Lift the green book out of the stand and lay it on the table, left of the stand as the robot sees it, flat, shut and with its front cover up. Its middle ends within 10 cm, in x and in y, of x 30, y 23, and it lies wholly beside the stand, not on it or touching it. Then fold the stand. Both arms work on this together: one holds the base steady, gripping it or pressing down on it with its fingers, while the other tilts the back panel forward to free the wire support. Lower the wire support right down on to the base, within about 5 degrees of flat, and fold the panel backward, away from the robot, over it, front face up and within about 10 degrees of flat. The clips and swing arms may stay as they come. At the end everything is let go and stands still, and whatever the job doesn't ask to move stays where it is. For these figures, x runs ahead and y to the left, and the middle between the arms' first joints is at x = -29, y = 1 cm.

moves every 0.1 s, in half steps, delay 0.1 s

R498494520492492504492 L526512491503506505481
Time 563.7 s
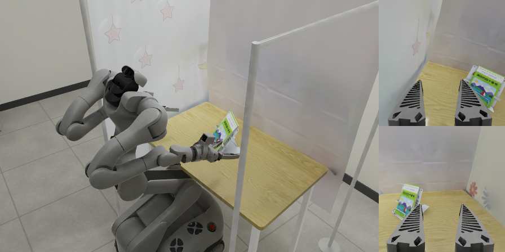C534 R553753582575534557560502420119e411719501 L472759686576536555565471429119e351717578

R496488541487482507492 L552526483504510508481
R496480551487478507495 L560528481505512510492e485554575
R498478554487478507491 L560528481505512510482e489556582
R499474556487478507491 L567526475505514510481
R498476554484478505500e755594442 L561526479506512508492
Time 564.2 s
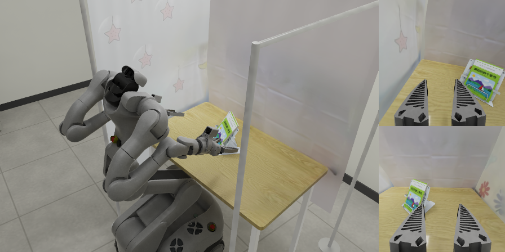C534 R551752591564545563570500429104e428733497 L484765682577540549561478424083e351726589

R494476559477474505491e791610529 L560526483506512508482
R497474564473470504491e833568530 L560530483507514511482
R501466563472466502500e833508501 L555526486507512511492
R503458564468462500491e849436470 L555528486505512510482
R507454563464460501491e849372459 L560530483505512510481
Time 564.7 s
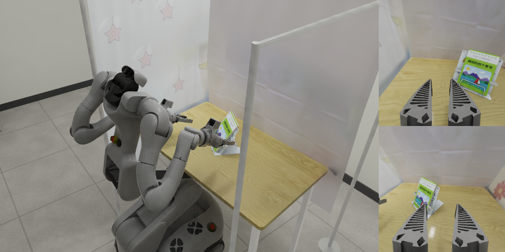C534 R548751603551553568579503438090e468744492 L499773676579545542553485417053e358739602

R515456553464464501500e812334462 L554526488508510509492
R523460547463468503492e777290474 L554526490508510509482
R530464545466472502491e726270494 L555532486507512511482
R532468539472478502500e658294510 L550528488505512510492
R532464544479480502491e619310527 L550528488507512511482
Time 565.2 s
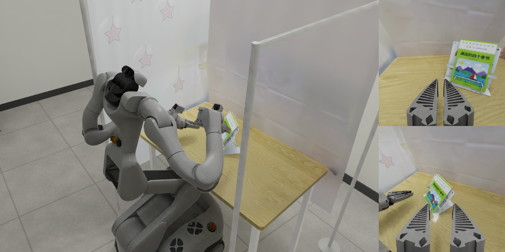C534 R544748617527570566593500462074e518718488 L513781671579550536545493411018e369749614

R532454550484482499491 L557532486507512511481
R527446553488482498500e588484606 L549526490506510508500
R523440572485472501491e602502656 L525510502505504504500
R517436593482462505491e605484693 L506502506
R531446602479456506491e596436686 L498500506
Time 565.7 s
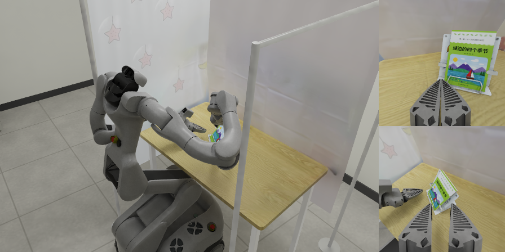C534 R547748624514580558597502474058e538702502 L523786667578554531538499407000e379754622

R543456602477454505495e582376658 L499500504
R546460567485470501500e551382598 L499500504
R559466552485476501500e535388582 L499498504
R564472550487478500500
R551488543488480505500e511430571
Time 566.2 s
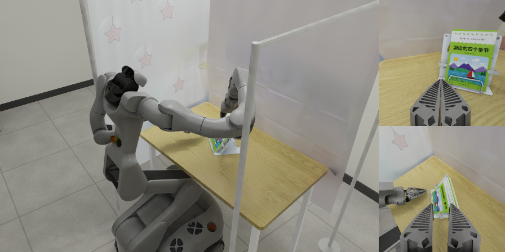C534 R554746639494588546600507499051e551687528 L523787668578554532538499407000e379754622

R531492527491486503500e507448544
R529488528495488503492e502452539
R529490528496490501492
R526492525496492501500
R519496521497492501500
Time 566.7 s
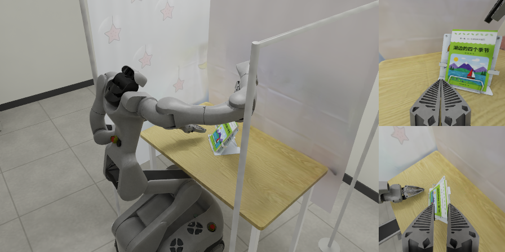C534 R561747645486592538599511510042e552676539 L523786668578554532538499408000e379754622

R515498517497494501500e497468522
R512498514497494501500e496466518
R512488516
R512492514500496500500
R512500508497496501500
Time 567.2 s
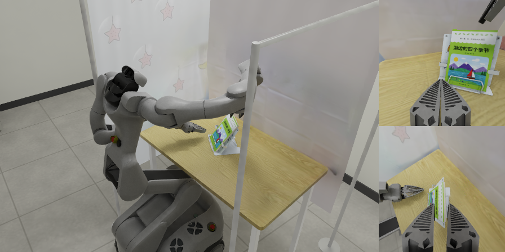C534 R564748648482592535598514515042e551670545 L523786668578554532538499408000e379754622

R512500510498496499500
R510500507
R505500504e498484506
R504500501e497484503
R505490506
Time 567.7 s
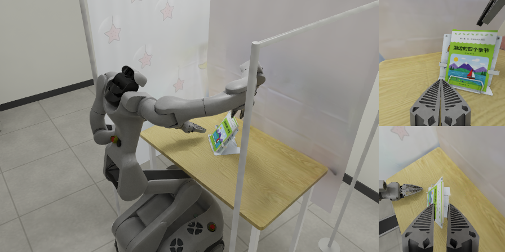C534 R565749648481593532598515516042e551669547 L523786668578554532538499408000e379754622

R501494503
hold
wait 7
L515518507
L529536513
R494520506 L531538514
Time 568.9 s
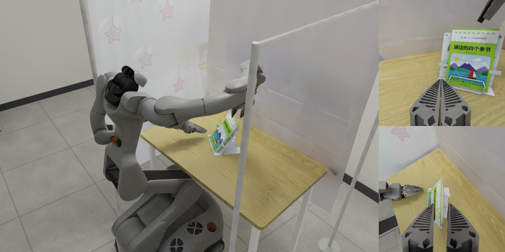C534 R566748649481592533598514516042e551668548 L525790669578554532538500408000e380754623

R488538513 L528530511
R487532508 L517518505
R487528508 L514514502
R488528511 L512512502
R489528509e499504510 L510512501
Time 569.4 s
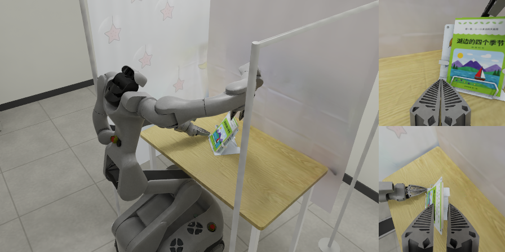C534 R564755651482593533598513516042e551671548 L529795671578554533538501408000e384755625

R491522508e499500508 L506510500
R498512508 L505508497
R498510508 L503506497
R498512506 L503506499
R496512505 L501506498
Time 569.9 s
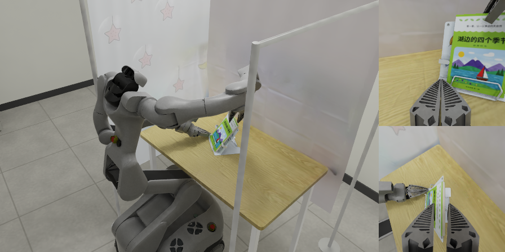C534 R563759652481593533598514516042e551672549 L530796672578553533538501408000e384755625

R499508504 L501506496
R499504502499502502486 L499510496
R499502502499502502486 L496514492
R497502501500500500494 L496514492
R498502499500500500490 L495512494
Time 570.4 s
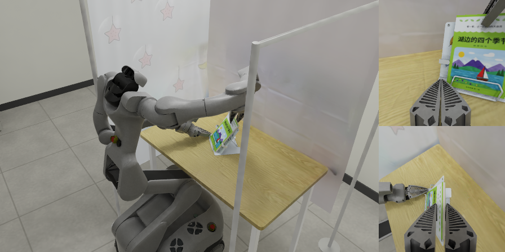C534 R563760653481593533598514516028e551673550 L531796672579553533538500408000e384755625

R498502499500500500489e499492502 L495512494
R496502499499500502493e499490502 L496512492
R498500499498500499493 L496512492
R498500499498500499493 L495512494
L495512494
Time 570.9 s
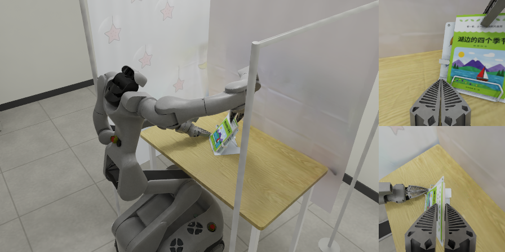C534 R562760653482593533598514516024e551671550 L531796672579552533538500408000e384755625

R498502499500500500504 L495512494
L495512494
L495512494
L496512492
L496512492
L495512494
L495512494
L495512494
L495512494
L496512492
L496512492
L495512494
R500494500498500499490 L495512494
R499486502 L495512494
R497476501498498499490 L495512494
R500468500499500497490 L496512492
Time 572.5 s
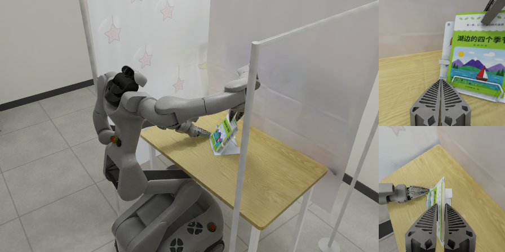C534 R561758653480593532598515516022e550670551 L531796672579552533538500408000e384755625

R504458499499500497489 L496512492
R502452501499500497491 L495512494
R508446502499500496484 L495512494
R510442501501502496484 L495512494
R506434500501502496486 L495512494
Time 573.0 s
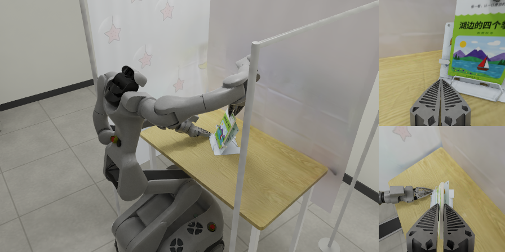C534 R559748653480593531597516516015e549664552 L531796672579552533538500408000e384755625

R503432499501500496487 L495512494
R486430498501500496487 L495512494
R473428498501500496489e487444494 L495512494
R482456498501500496490e491458495 L495512494
R501478503501500496490 L495512494
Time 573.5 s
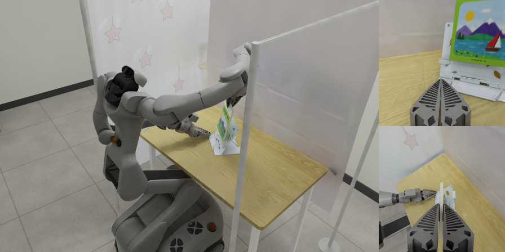C534 R555733652480593531598515516011e548655552 L531796672579552533538500408000e384755625

R504494501 L495512494
L495512494
R504498499 L495512494
R504498501 L495512494
L495512494
L495512494
L495512494
L495512494
L495512494
L495512494
L495512494
R484484510499514504490 L490496493
R468468521499528510490 L486480491
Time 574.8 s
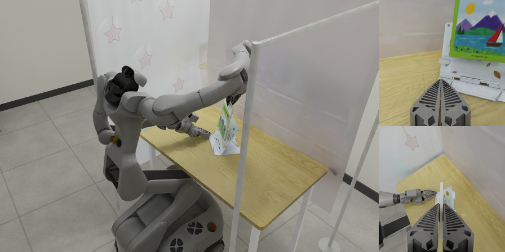C534 R554730653482593532598514512011e547653552 L530796672578553533538500408000e383755624

R454474525499532516490 L469466492497498501500
R459488525498534518490e491486516 L454456492501494498500
R463496524499530516490e490474505 L439464500501488496500
R473484531503528511490 L433472506503484497500
R475482532503522509490 L438476510503484497500
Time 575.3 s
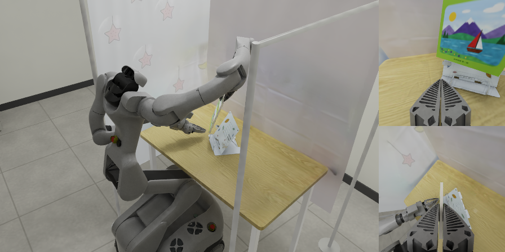C534 R544726660478590538594529484011e545650555 L519787671577551539545501411000e376752618

R478490529503520509490 L438476510501482496500
R471492533505522512490e491468489 L433476512502480494500
R469494530505522512490e489468488 L434476511504482495500
R470492535505520510490 L432478510503482497500
R468498536505522510490 L431476512504480495500
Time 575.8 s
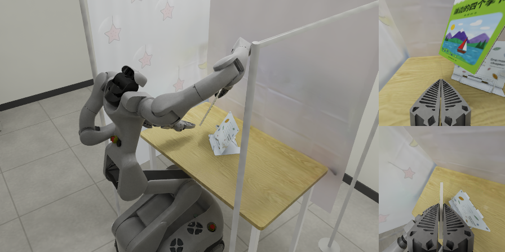C534 R539725667478587544587538469011e544645553 L505781674572547551557501418000e365745608

R467506532505522510490 L433476512504480495500
R468506530507522511490 L431478512501482496500
R469506530507522513490 L429476513502480494500
R472508529507522513490 L431476514504480495500
R470510528507522511490e525552481 L431478512503482497500
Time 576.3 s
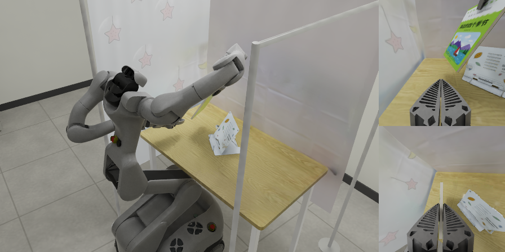C534 R532727675480583553575548454011e544644550 L488774678564542564570500429000e354734597

R470514528507524511490e539594477 L431476514503480497500
R470526522507524517490 L433476514504480495500
R468546521507528519490 L460486506501490496500
R459546529511532518490 L485498501
R454552532512534516490
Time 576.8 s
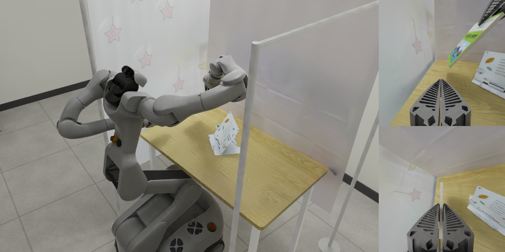C534 R525731684487575565556559442011e550662547 L475770681557539573579500439000e348725591

R454550534512536514490e508580515
R454554534513536512490e505598531
R454568527511536512490
R453572523510534509490
R456564526512534508490e475610566
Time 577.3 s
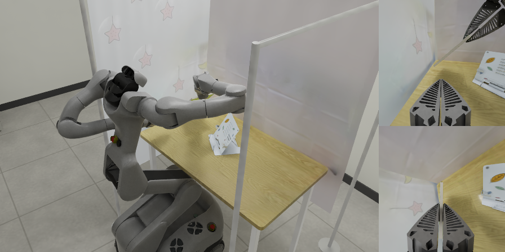C534 R518742692503567574532569436011e550678553 L475770681557538573579500439000e348724591

R460568521512534508490e462624566
R456582513512534510490
R459582510512532508490
R464570516515532505490
R470566509515524505490
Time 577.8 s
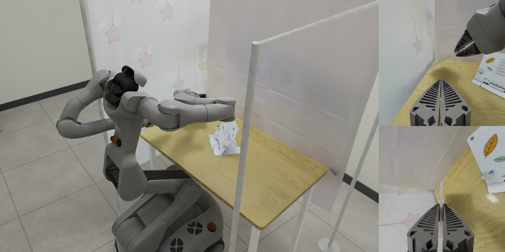C534 R513759697525558577509578438011e540702568 L475770681557538573579500439000e348724591

R472564502515516505490e438608503
R485564489511510504514e453604470 Le505500491
R488580473505504504505 Le506500489
R493574470503502503515
R496568473501500503510
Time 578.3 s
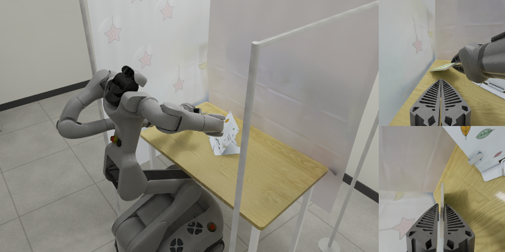C534 R510773696533550580502585447018e528723568 L475770681557539573579499439000e348724590

R495564477499500502509e471562447
R496562478e463564444
R495570475495500503505
R493562481
R494540486e468538463
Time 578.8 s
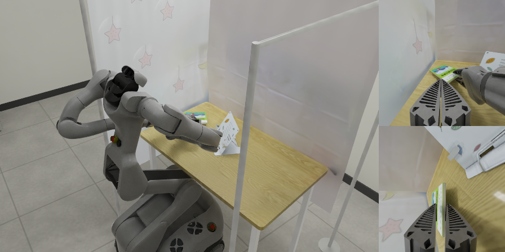C534 R509788691533550580501585447029e522735557 L475769681557538573579499439000e348724590

R492534479e467540458
R484530464497500501505
R481514460497500501505
R485500474
R491490482e486516472
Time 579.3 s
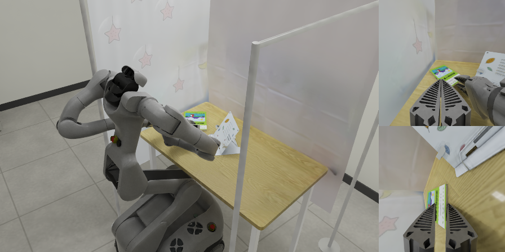C534 R507792685533550580502585447034e518741550 L475769681557538573579499439000e348724590

R494484486e482518469
R486500479
R488496484
R493490489
R496490492e487512481
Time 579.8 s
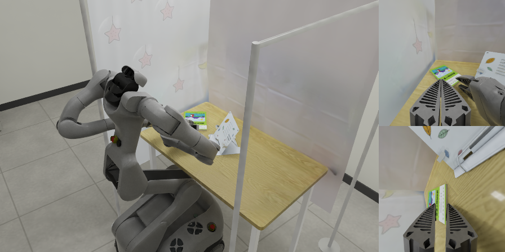C534 R506789681533550580501584447034e517743545 L475770681557538573579499439000e348724590

R496490492e484516478
R490502486
R491500489
R495496496
R496498499e492506493
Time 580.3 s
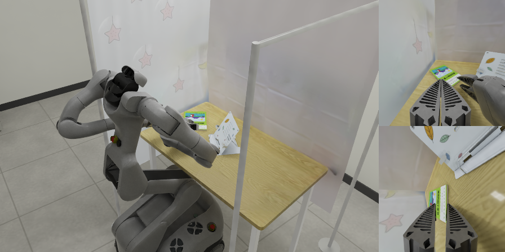C534 R506787680533550580501585447034e516744543 L475770681557538573579499439000e348724590

R496500499e492506493
R495504496
R495502496
R494502498
hold
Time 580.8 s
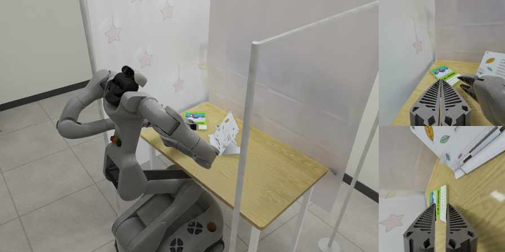C534 R506787680533550580501585447034e515744542 L475770681557538573579499439000e348724590

hold
hold
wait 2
R499472497495488494500
R496444492489474488500
R503428490486468483500
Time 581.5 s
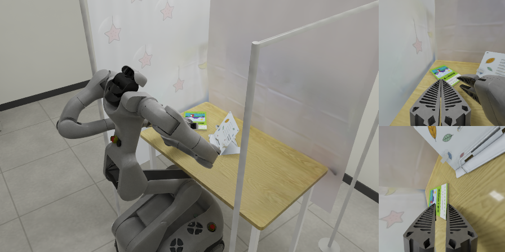C534 R503782679527552581509582444034e521740541 L475770681557538573579499439000e348724590

R506428489485468483500
R514434488485468483500
R523434486486470483500
R541442477487470481500
R553450473487468481500e565388453
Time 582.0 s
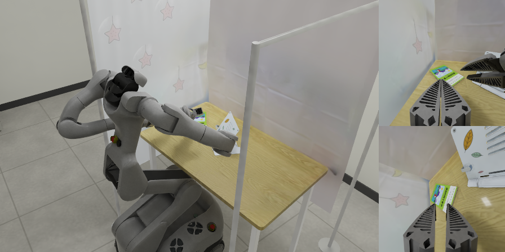C534 R505768675511561579537571440034e538721537 L475770681557538573579499439000e348724590

R567458469486470483500e555386446
R573454469487472481500
R552468483493484487500
R552472481493482489500
R553472471487474488500
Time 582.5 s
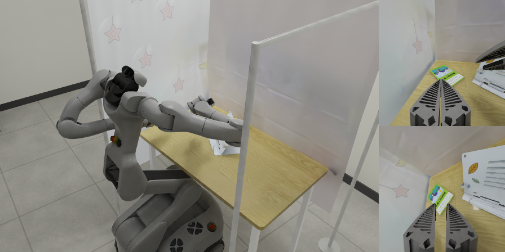C534 R515761668501568574556560444034e547701527 L475770681557538573579499439000e348724590

R550474482493484489500
R543476484495486490500 L522510482499508504500
R541476475490480491500 L547520464496516507500
R545472478490482491500 L549518465496516505500
R546470481491482489500 L550514468497516503500
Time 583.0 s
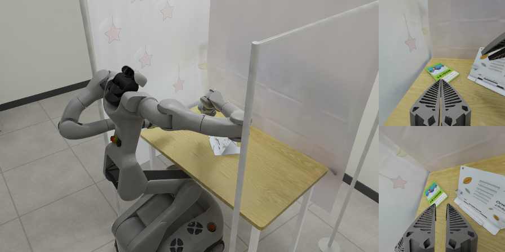C534 R526756662494575566573549451034e549690523 L481773676561542567574500433000e350727592

R545470477491478489500 L556520463496518505500
R542472480490482491500 L550518468496516505500
R543474478490482491500 L552516468496516505500e532534512
R543470478491478489500 L558518464496518507500
R541474482493480489500 L550516470496514505500
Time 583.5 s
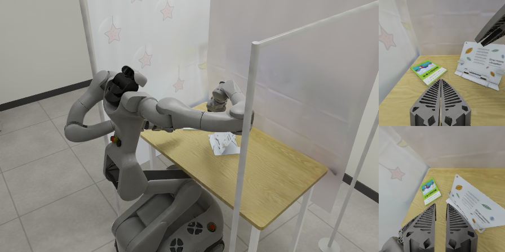C534 R535752656490580559584539461034e550682524 L492778667567547557564501423000e355734596

R541478484491480489500 L552514475497514503500
R542484480489478488500 L562516471496518505500
R537484482490480491500 L556512476496516505500
R535490482490480491500 L557508478497514503500
R537496482491478489500 L565512474496516505500
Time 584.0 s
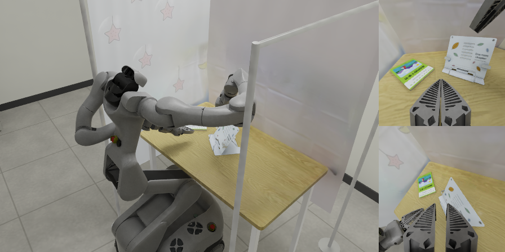C534 R545748650487586549593528475034e551677531 L506782659572553545553500415000e366744601

R530498484490480491500 L559510479498516506500
R529500482490480491500 L559508479499516504500
R533502481490478491500 L562510476497516503500
R526504483490480493500 L558510476496514505500
R525506481490480493500e497470522 L536502486497508501500
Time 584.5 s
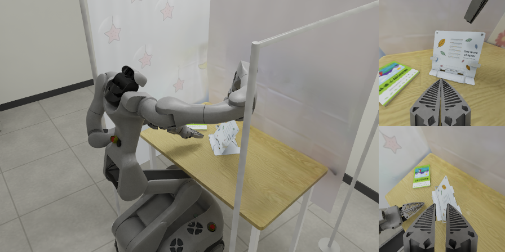C534 R555749645488592538599516493034e552674539 L521787652574558532539500408000e380752609

R527504481490478493500e498460514 L516496495
R530488493493480489500 L505498497
R514486502498490493500 L503498497
R511494499499492497500 L503498497
R516498495497490497500e496460501
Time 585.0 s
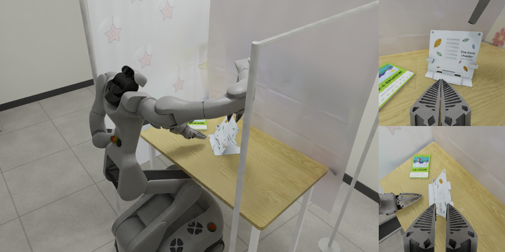C534 R560751640489595529599510506034e551668542 L523787651575558531538500408000e383754611

R514496496497490495500e493454502
R516478509501492492500
R513486506499494496500 Le504498489
R511496499499494497500 Le504498487
R511496497499494497500e496472501
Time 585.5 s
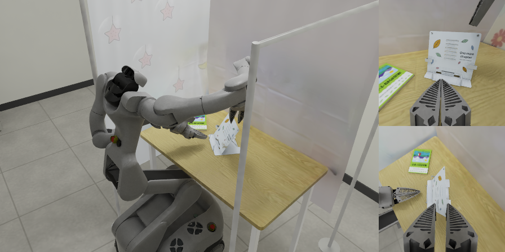C534 R563751639490596526599507512034e551662543 L523786651576558530538499407000e383754611

R511496499499494497500e493468502
R508486509501494496500
R501488509
R501494504
R499496502
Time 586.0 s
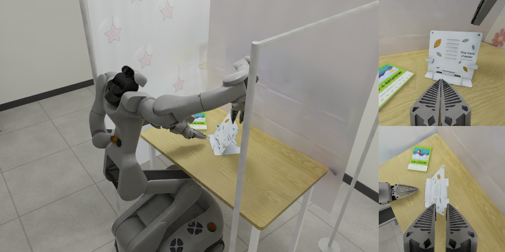C534 R565751638491597524599505516034e550658543 L523787651575558531538500408000e383754610

R499496502
hold
hold
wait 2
L518512508
L537526516
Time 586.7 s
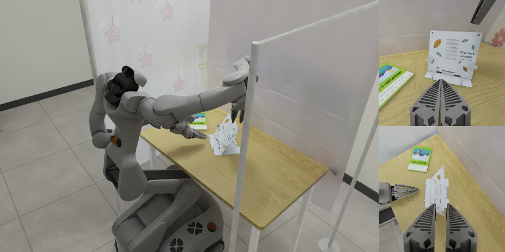C534 R565751638491597524599505516034e550658543 L523787651575558531538500407000e384754610

R501512504 L548528521
R500524506 L550526516
R502534507500502500495 L540520513
R500534506499502502495e499506508 L531516510
R498532508499500502495e499504510 L521512507
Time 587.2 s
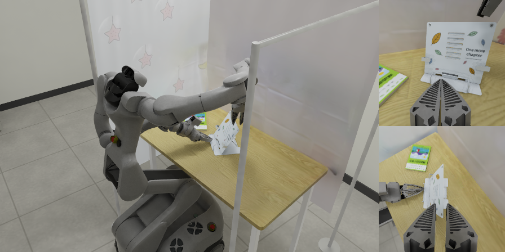C534 R565755639491597524599505516031e550660544 L532795655575559531538500408000e391756612

R500526513 L516510503
R499522510 L508510501
R498524506 L503510497
R497514503499502502493 L497514495
R495506503500502500493 L494518492
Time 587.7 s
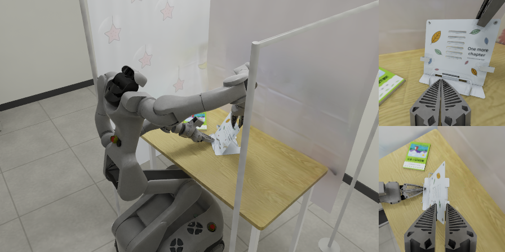C534 R565761641491597524599505516026e550662545 L535796656576557531538500408000e393756613

R484496499501500498495 L494516494
R470490495501500498500 L494516494
R451482491501500496500 L494516494
R440476490502500492500 L494514494
R431480487501500492495 L494514494
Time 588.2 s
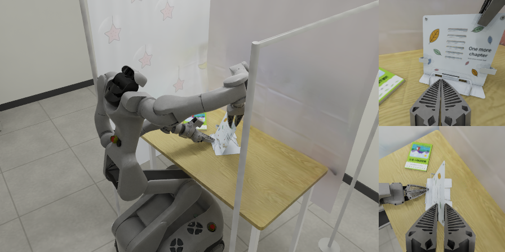C534 R558759641495597525599501516020e550661543 L535796656576556532538500408000e392756613

R431484485501500490495e493468487 L494516494
R456490488500500494500e492466491 L494516494e496502511
R458488495502500492500 L494514494e496502513
R443492495503500490500 L494516494
R440498491501498492500 L494516494
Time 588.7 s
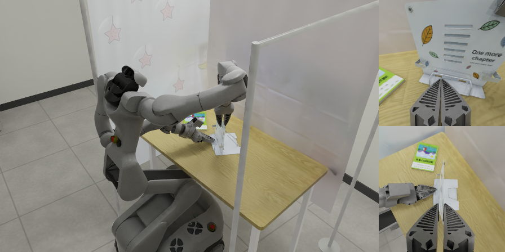C534 R542756638503596526599493515015e549654541 L535796656576556532538500408000e392756614

R452500493500498494500 L494516494
R464490495501500496508 L494516494
R474478496501500498508 L494516494
R487458500501500498509 L494516494
R496446501501500498506 L494516494
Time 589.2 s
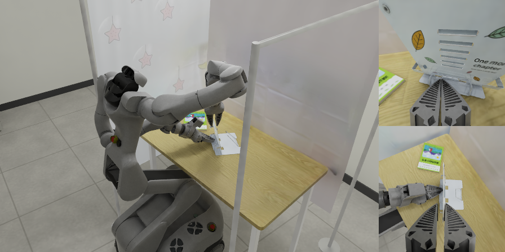C534 R534753636505596527598490515022e548651541 L535796656576556532538500408000e391756614

R525456512501500498496 L494516494
R552472521500500500494 L494516494
R568492524498500499487 L494516494
R566508523497502501491e502508521 L494516494
R560514521e500504521 L494516494
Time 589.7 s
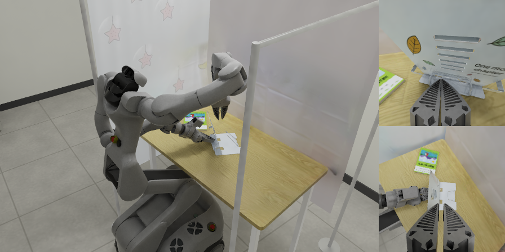C534 R545746641506596526598490516010e547649544 L535796656576556532538500408000e391756614

R557524524496500501500 L494516494
R553538525491500501500 L494516494
R543546518489502503500 L494516494
R530556512491502503490 L494516494
R521562507493502502490e497518537 L494516494
